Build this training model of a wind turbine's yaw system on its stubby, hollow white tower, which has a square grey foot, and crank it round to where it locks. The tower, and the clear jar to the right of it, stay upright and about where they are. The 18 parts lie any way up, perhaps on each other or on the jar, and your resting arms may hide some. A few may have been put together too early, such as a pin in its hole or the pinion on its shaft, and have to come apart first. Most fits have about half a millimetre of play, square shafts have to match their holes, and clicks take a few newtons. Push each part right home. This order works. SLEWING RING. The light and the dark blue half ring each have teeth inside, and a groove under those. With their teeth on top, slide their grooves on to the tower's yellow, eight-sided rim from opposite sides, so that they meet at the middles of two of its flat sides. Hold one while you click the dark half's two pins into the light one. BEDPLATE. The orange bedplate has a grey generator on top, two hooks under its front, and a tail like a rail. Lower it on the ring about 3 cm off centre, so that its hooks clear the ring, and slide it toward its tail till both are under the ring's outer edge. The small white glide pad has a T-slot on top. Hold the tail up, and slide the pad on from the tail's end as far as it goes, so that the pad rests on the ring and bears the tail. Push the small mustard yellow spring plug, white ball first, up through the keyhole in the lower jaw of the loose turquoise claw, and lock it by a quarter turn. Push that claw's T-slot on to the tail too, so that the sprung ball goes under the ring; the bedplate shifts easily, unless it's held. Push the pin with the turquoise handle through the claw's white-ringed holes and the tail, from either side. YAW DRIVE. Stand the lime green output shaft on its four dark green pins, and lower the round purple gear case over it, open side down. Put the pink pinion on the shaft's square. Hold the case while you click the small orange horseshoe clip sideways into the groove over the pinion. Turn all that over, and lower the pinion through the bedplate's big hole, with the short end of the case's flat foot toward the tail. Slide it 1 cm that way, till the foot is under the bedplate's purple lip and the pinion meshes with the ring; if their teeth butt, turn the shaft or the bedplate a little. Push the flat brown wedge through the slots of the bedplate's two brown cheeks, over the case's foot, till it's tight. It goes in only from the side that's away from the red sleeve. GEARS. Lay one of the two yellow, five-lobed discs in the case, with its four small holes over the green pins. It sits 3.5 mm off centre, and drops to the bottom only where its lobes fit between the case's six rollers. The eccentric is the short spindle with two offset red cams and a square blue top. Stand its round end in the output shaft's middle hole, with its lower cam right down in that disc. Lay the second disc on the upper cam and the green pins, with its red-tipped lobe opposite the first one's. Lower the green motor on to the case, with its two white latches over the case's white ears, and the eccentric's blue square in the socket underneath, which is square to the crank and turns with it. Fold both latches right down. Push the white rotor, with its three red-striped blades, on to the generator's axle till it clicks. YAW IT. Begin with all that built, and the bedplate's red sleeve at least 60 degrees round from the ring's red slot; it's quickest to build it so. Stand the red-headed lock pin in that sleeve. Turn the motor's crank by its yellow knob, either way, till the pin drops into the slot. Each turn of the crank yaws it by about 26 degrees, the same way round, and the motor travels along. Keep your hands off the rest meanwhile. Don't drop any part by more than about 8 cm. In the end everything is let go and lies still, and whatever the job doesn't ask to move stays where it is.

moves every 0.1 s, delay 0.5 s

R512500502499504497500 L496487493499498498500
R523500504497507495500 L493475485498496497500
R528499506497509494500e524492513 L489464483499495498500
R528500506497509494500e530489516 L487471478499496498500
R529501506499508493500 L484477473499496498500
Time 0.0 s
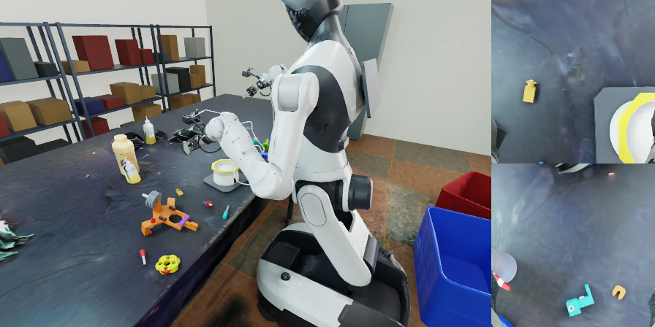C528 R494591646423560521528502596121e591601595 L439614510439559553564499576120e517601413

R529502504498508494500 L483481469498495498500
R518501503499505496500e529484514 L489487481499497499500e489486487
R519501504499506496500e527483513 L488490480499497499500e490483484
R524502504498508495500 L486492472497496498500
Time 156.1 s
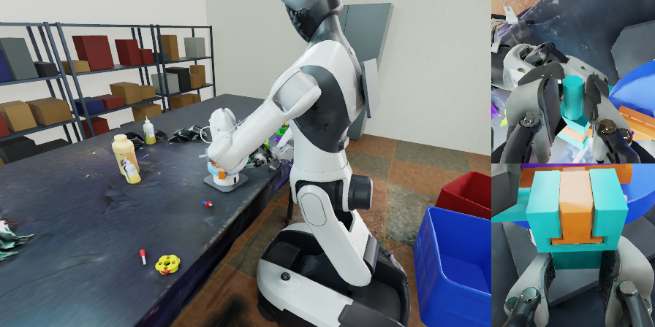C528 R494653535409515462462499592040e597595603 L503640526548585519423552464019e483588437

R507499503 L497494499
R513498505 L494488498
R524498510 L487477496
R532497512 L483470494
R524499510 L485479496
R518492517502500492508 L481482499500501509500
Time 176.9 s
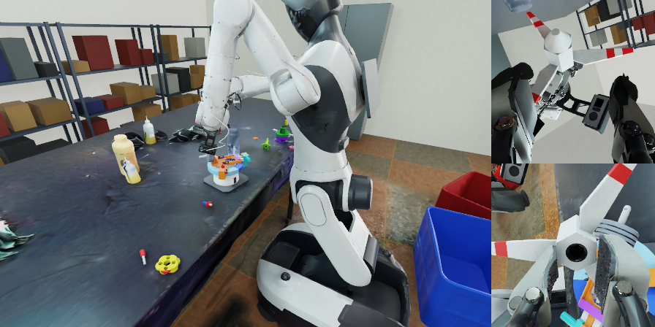C528 R461593532470543415432553551029e555561605 L459590510484545588404473496056e490486455

R497496492497499501490 Le503503521
R497495491497499501490 Le503504522
R497495492497499502490 L501502500
R498496494e499507496
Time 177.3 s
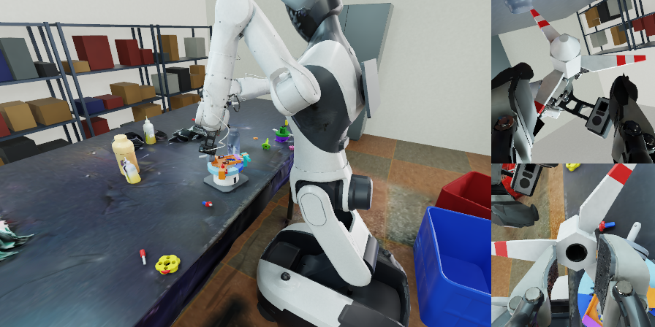C528 R459591527471537412429554546029e553563602 L459591509484545588404473497056e491486461

R499497497e500505498
R499497498
R499497498
R499497498
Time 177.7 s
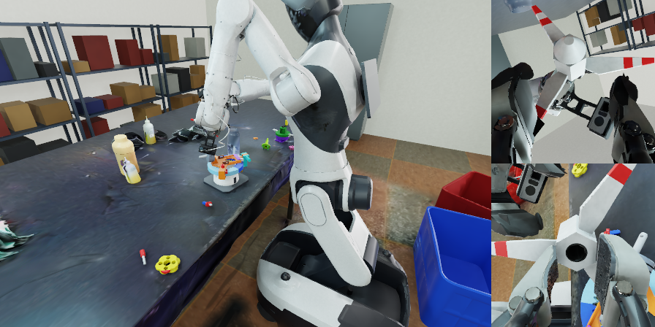C528 R458591524472533410428555543029e552564601 L459591509484545588404473497056e492487465

R499497499
R499497499
R499498500
hold
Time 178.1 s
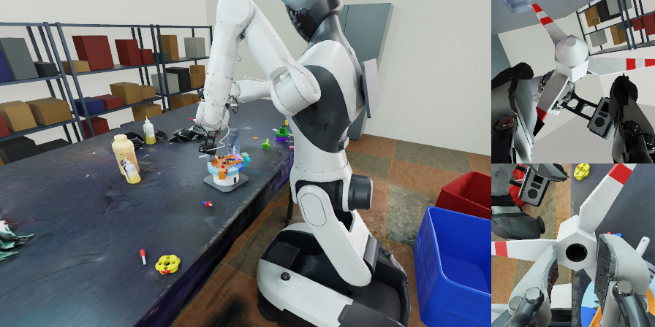C528 R458591524472532409427555542029e552566600 L459590509484545588404473496056e492487466

hold
hold
hold
hold
L498503505
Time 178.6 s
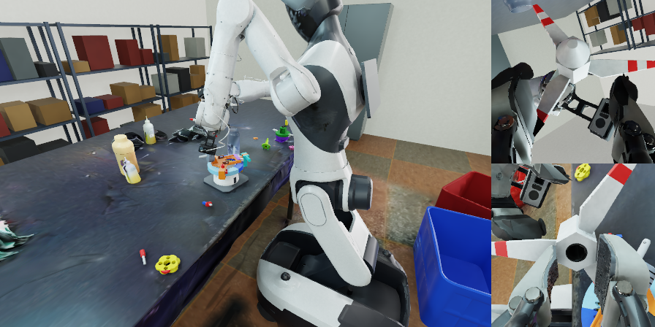C528 R458590523472531409427555542029e552566599 L459590509484545588404473496056e492487467

L496507509
L497509513
L498508514
L499506513
L499505510e499505510
L499504508e500505510
L499504508
L499502506
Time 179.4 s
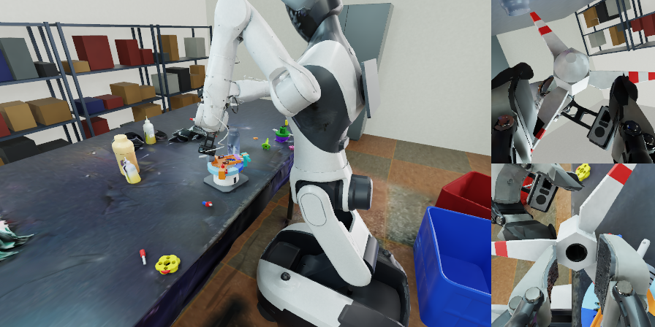C528 R458590523472531409427554542029e552566599 L457593513483545588404473496056e490489468

L500502505
L500503505
L500502505
L499501504
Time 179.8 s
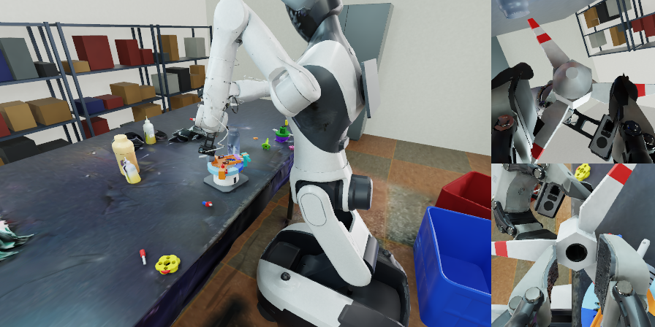C528 R458590523472531409427554542029e552566599 L457595516484545588404473496056e490491471

L499501502500501501460
L500501501500501500460
L500500501500500500460
L500499501500500500468
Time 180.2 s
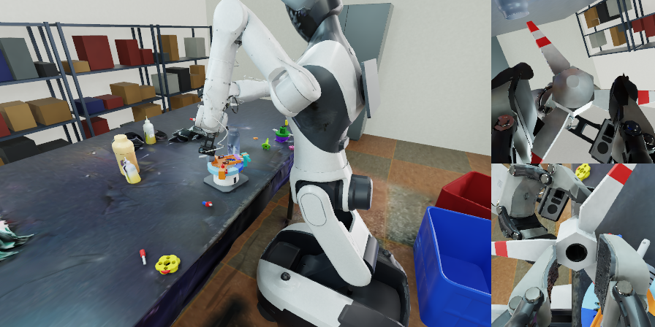C528 R458590523472531409427554542029e552566599 L457596518484545588404473496056e489492472

L500500500500500500468
L500500500500500500468
hold
hold
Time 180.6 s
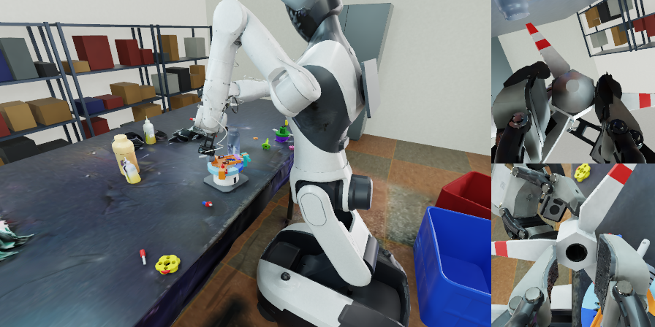C528 R458590523472531409427554542029e552566599 L456596519484545588404473497034e489492472

hold
hold
R501500499500500500514
R501500499500500500512
R500500500500500500510
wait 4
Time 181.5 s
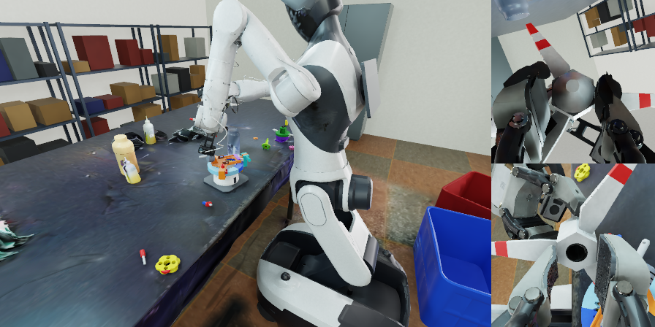C528 R458590523472531409427554541034e552566599 L456596519484545588404473497034e489492472

R503498507
R505495513
R507492525 L500497500501497494490
R509489532 L500495500502495488490
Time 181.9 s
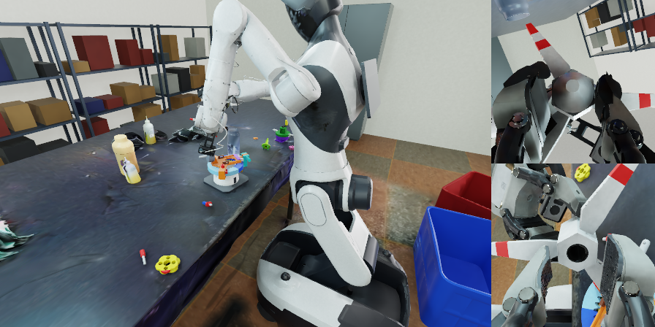C528 R458590523472531409427554542040e552566600 L456596519484545588404473497034e489492472

R507491527 L499495500502495490490
R510488524505504502500 L497495500502495489490
R515484524510506503500e527493522 L497495499502494486490
R512484520509505503500e522494517 L496495499501495490490
R508501519510504504500 L495497499501495490490
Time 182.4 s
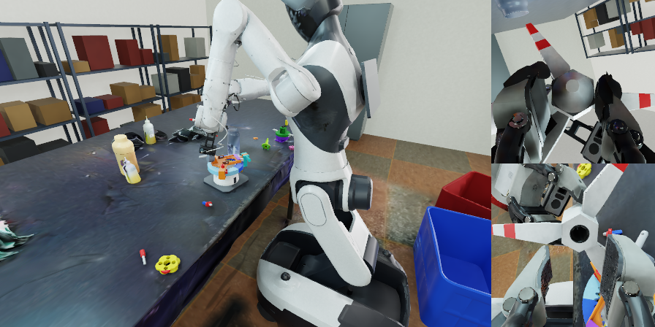C528 R460588530472531409427555541040e555565603 L457596519485545588402479494034e489492471

R506519524513505504500 L493498498502493486490
R504516521510504503500 L494498498502495490490
R503517519509503503500 L495499498502496492490
R502521523511503504500 L495501498501495489490
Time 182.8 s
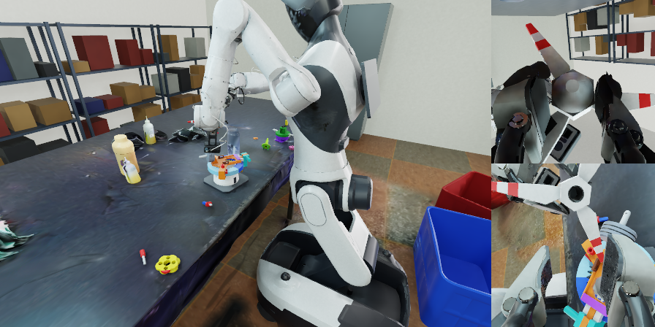C528 R464583540466538414429549550040e562562609 L456594519486546588401496486034e489490468

R503523526511504504500 L494502497501494489490
R504523526510502504500 L494502497501495490490
R506524527511501504500 L495503497501495489490
R506525529511502504500e515508504 L494503498501494489490
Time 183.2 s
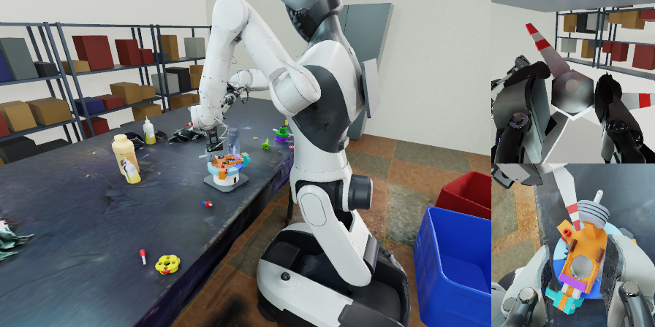C528 R466588547459548422429537560040e568561613 L454593518487545588403513479034e489489465

R508523529511501504500e516509504 L495503498501494488490
R510521529510499504500 L496503498501495488490
R510520530510499504500 L495503497501495489490
R512520530510499503500 L495504497501494489490
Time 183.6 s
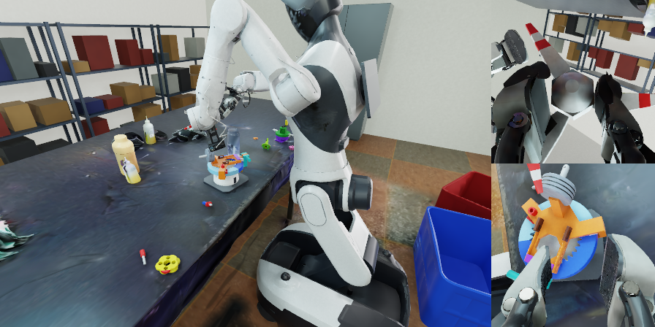C528 R467595556454556431429524567040e573561615 L453593518488546588407526473034e488490464

R515520529510498503500 L495504497501494488490e494503485
R516519529510497503500 L496504498501495488490e493502479
R518519529509496502500 L495501499502495489490
R520518528509496501500 L496502500501495489490
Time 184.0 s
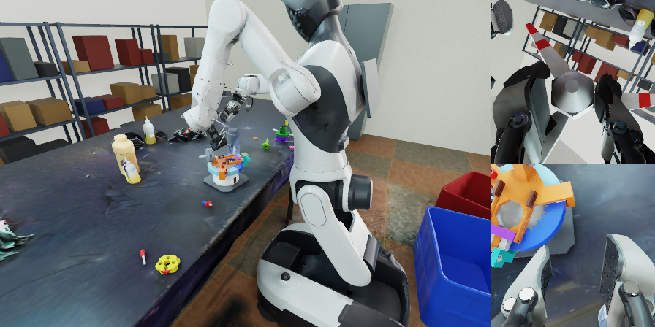C528 R469605568450563441429508570040e579563617 L451594517489546588416542467034e487491463

R520517529509496501500 L496504498500494489490e495503484
R522516527507495500500 L496504498500495489490e493503476
R524515526507495499500 L495500500502494488490
R525515527507496500500 L496501500502494489490
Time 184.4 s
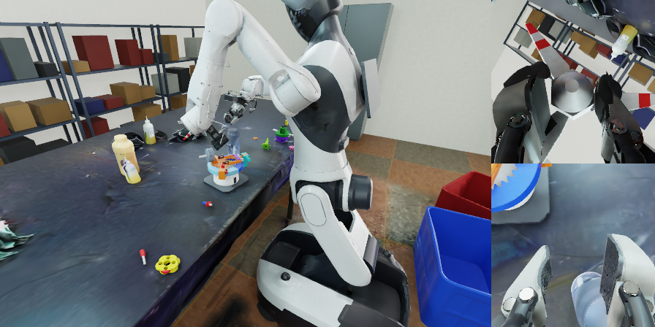C528 R475613581448569450426492566040e586564619 L449596516489547588429558461034e484492458

R526514525506495499500 L497504499501495489490e494506480
R528514524505494498500 L497505498500495488490e493507471
R527512524505494498500 L495501499502494489490
R529512523504495497500 L496500500502495489490
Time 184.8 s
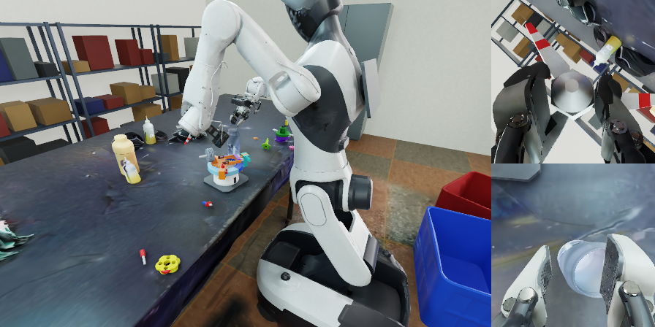C528 R483619592451574455421484559040e592563620 L448597516490548587443569456034e483493452

R530511522504495497500 L496503499501495489490e495510472
R531510524505494497500 L496504499500494489490e495512467
R532510523504494496500 L495500500502493488490
R532509523503495495500 L496500501502494489490
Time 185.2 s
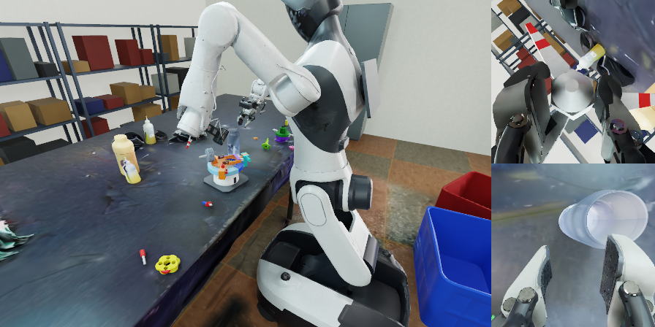C528 R494624602455579457416480550040e599562621 L446598515491548587460578452034e481495445

R532509522503495495500 L496503499501495489490
R531510521503495495500 L497504499500495488490e497510485
R531511520502496494500 L496504499500494488490e497510485
R531512520501496494500 L496502500501494489490
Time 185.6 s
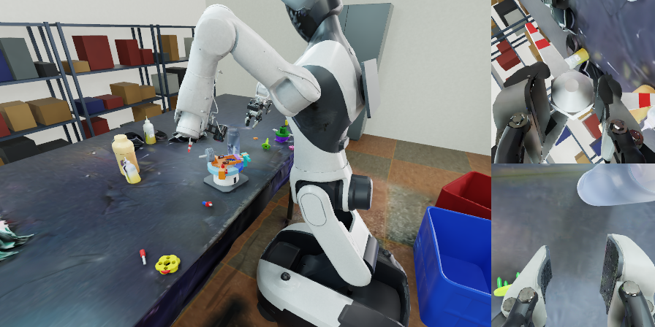C528 R506629609462582457411481541040e603553622 L445600514492549587477584450034e479499436

R528517518501495494500 L497503499501494489490
R525523516500496494500 L497504499501494488490
R523525514500496494500e483496500 L497504498500495488490
R517527511500497495500e479497500 L496504499500495490490
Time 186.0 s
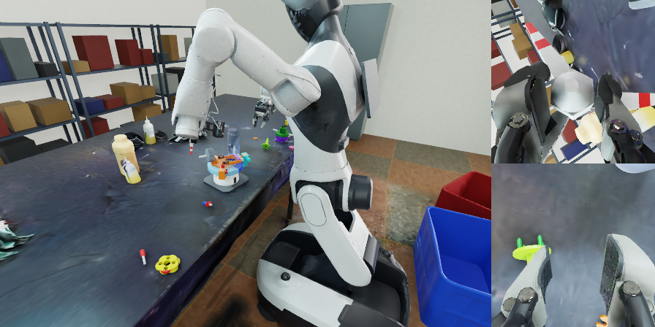C528 R518633617472586457407486534040e604545623 L443601514493550587496587450034e478502431

R511525508501498496500 L497503499500496492490
R506522505500499497500 L499503499500497494490
R506519503 L498502499500497495490
R505515503500499498500e484500498 L499502500500498495490
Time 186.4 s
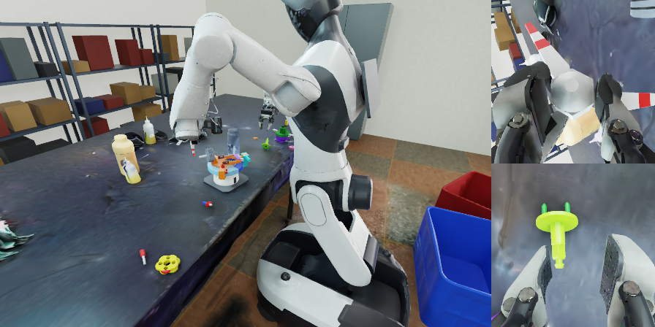C528 R528639623480587456404492528040e602544623 L442602514494550587513586451034e477505428

R505513501e484498498 L499502500500498496490
R504509502 L499501499500498497490
R502505502 L498503499500496492490
R501502500 L496505498500493485490
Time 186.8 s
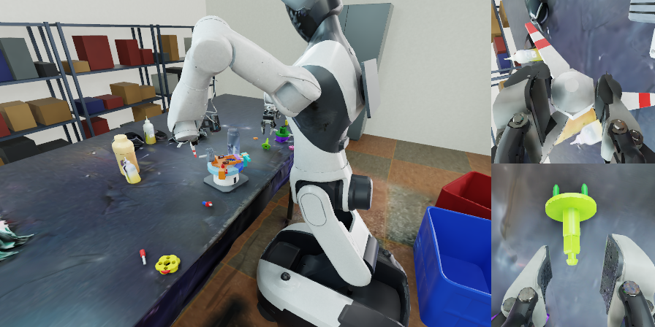C528 R532649626486588455403497525040e595544623 L441603513494550586527584453033e477507427

L497504499500495490490
Re490494498 L497504499500495490490
Re489493498 L496505499500492486490
L497504498500495491490
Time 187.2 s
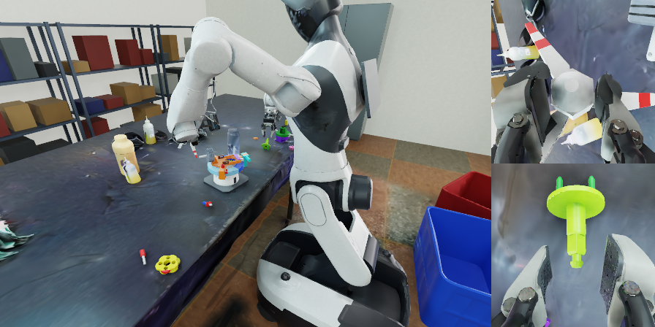C528 R534653627487588455403498524040e590545622 L441604513495551586534582454034e476508426

hold
hold
hold
hold
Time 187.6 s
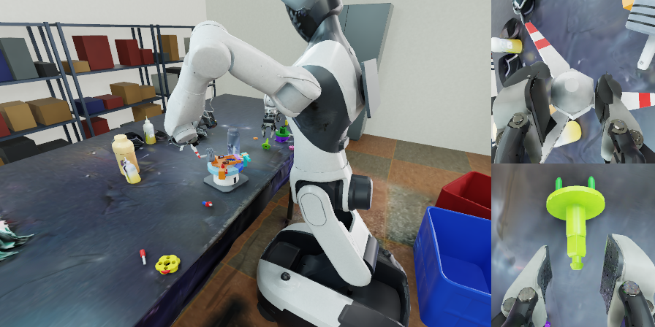C528 R534654627487588455403498525040e589544622 L439605513496552586553574458033e475510425

hold
L498502500500496492490
L496505499499492485490
L495506498499491483490
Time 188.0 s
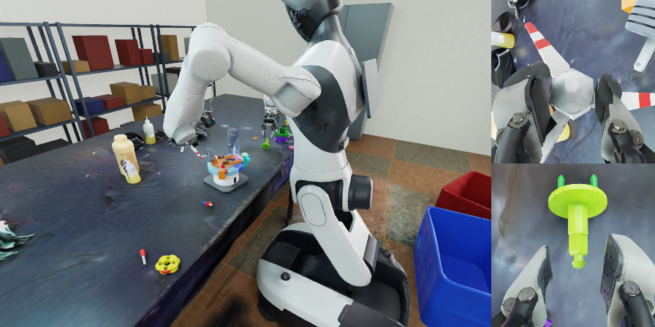C528 R534653627488589455403499524040e588543622 L439606512496552586557571459033e475511425

Re492496498 L495506498500491484490
Re491495498 L495506499500491484490
L496506499499491483490
L496506499499491483490
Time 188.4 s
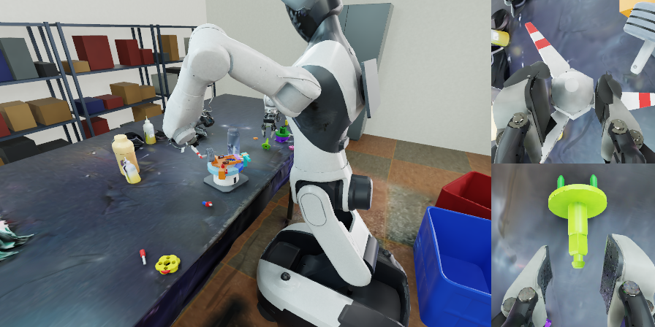C528 R534653627487588455403499524040e587543622 L438607512497552585564566461033e475511425

L495506498499491483490
L495507498499491483490
L495507498498491484490e497509498
Re491496498 L496507498498491484490e498509498
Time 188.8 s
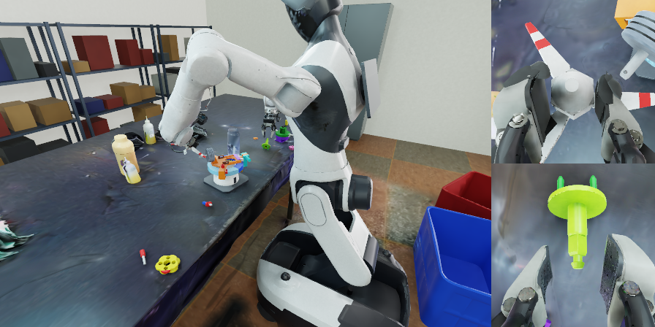C528 R534653627488588455403499524040e586542621 L437609512499553585581550470033e474514425

Re490495497 L495505499499491483490
L496506499498491483490
L496507499498491484490
L497507499498491484490
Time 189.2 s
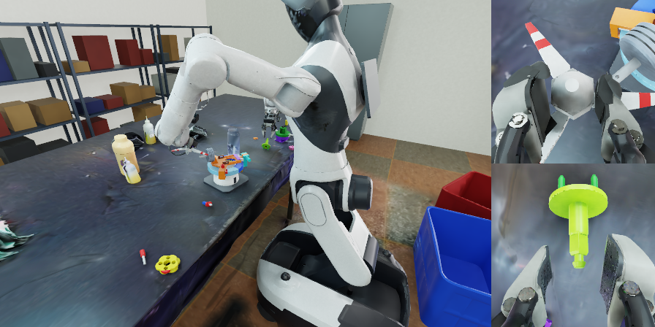C528 R534654627488588455403499524040e586541621 L435611511502555584595524482033e472517426

L496508498498491484490
L497508499498491484490
L497508498497491483490
Re492497498 L497508498497491483490e497507504
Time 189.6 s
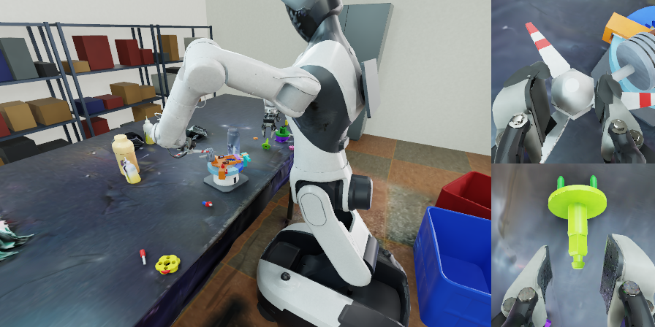C528 R534653627488588455403499524040e584540621 L433614510504555583600500496033e471519426

Re492497498 L496509498497491484490e497508502
L497507499498491484490
L498507499497491484490
L498508498497491484490
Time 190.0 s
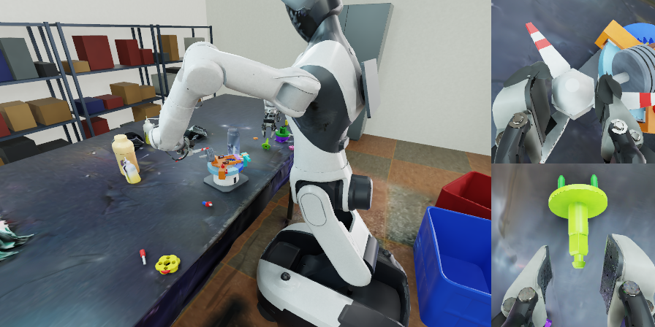C528 R534654627488588455403499524040e584540621 L432616510505556583597479508033e470521429

L498509497497492483490e498510500
L498510497496492483490e498513495
L497507499497490484490
L498507500497490484490
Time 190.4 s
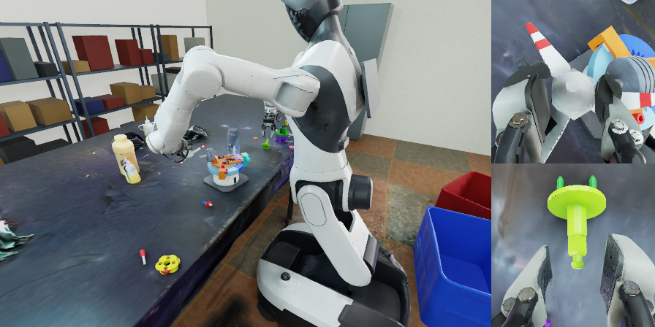C528 R534653627487588455403499524040e582539620 L430619509508557582585453523033e468524431

Re494498498 L499508499497491484490
Re493498498 L499509499497491484490e500516491
L498509500496491484490e500518488
L498506501498490483490
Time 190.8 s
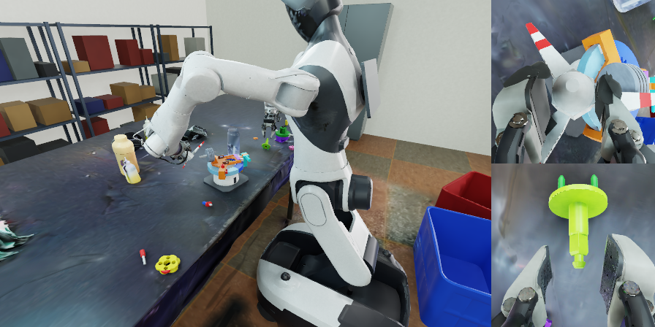C528 R534654627488588455403499524040e582539620 L429622508512558581567436536033e467527432

L499506501497490484490
L500508499496490484490
L501508500497491484490
L502508501497491484490
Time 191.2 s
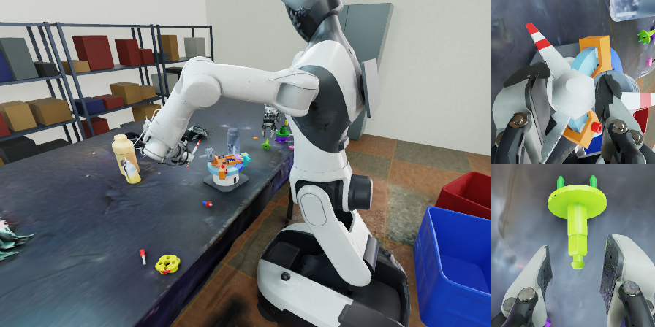C528 R534653627488588455403499524040e580539620 L429625508514559580545424548033e467531432

L503508502496491484490
L504506503496491484490
L505506503496491484490
L504504502498495490490e501506497
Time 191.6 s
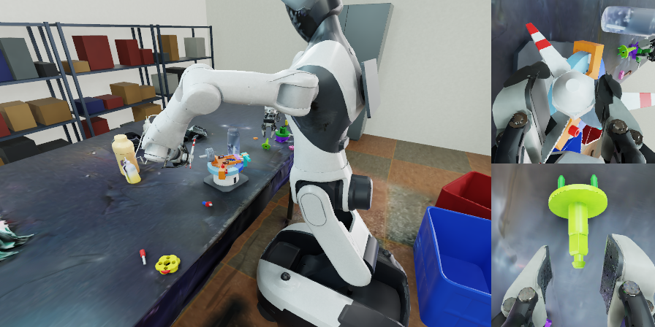C528 R534654627488588455403499524040e580539620 L428628508516558580518419556033e467535431

L505503503498495490490e501506495
L505502503497491486490
Re495499498 L504501502498494491490
Re495499498 L503500501
